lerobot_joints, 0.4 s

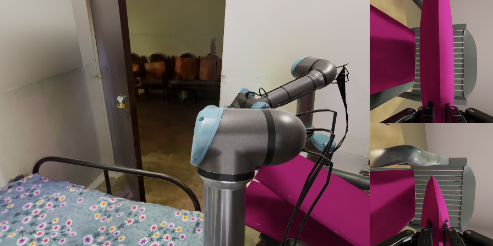R joints -40 -100 -101 -125 145 -64, 173 -138 279, -93 17 -32, -32 1 95, 16. L joints 33 -71 88 -52 -145 -118, 169 55 282, -94 -4 -33, -33 0 94, 16. Camera 40 801 770, 52 -76 -40, -83 -56 0
{"right_j1.pos": -40.1, "right_j2.pos": -100.0, "right_j3.pos": -100.8, "right_j4.pos": -125.3, "right_j5.pos": 145.0, "right_j6.pos": -63.9, "right_grip.pos": 18, "left_j1.pos": 32.8, "left_j2.pos": -70.6, "left_j3.pos": 88.4, "left_j4.pos": -52.2, "left_j5.pos": -144.6, "left_j6.pos": -118.2, "left_grip.pos": 18}

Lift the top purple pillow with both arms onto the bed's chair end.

{"right_j1.pos": -45.6, "right_j2.pos": -106.8, "right_j3.pos": -76.3, "right_j4.pos": -149.0, "right_j5.pos": 140.8, "right_j6.pos": -70.2, "right_grip.pos": 0, "left_j1.pos": 38.7, "left_j2.pos": -64.5, "left_j3.pos": 64.1, "left_j4.pos": -27.6, "left_j5.pos": -140.3, "left_j6.pos": -111.3, "left_grip.pos": 0}
